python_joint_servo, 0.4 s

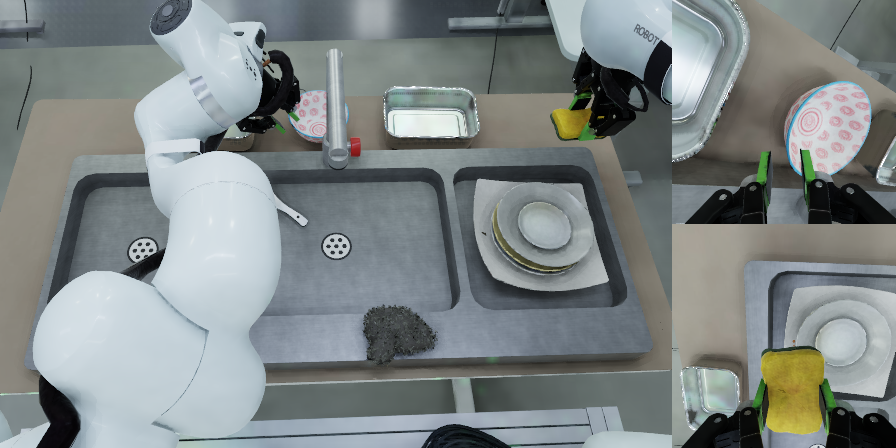R joints -11 -8 10 -117 2 109 85, 515 -406 233, 0 -1 -100, -100 -8 0, 44. L joints 101 -56 -104 -97 -84 114 -11, 653 61 80, 22 -38 -90, 45 -78 44, 26. Camera -4 4 878, 48 -3 -88, -4 -100 2
right.servo_j([-0.187, -0.148, 0.177, -2.040, 0.033, 1.899, 1.483])
right.gripper.move(0.044)
left.servo_j([1.759, -0.986, -1.807, -1.696, -1.461, 1.989, -0.186])
left.gripper.move(0.026)

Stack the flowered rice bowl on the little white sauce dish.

right.gripper.move(0.005)
left.servo_j([1.782, -1.004, -1.837, -1.671, -1.471, 2.006, -0.191])
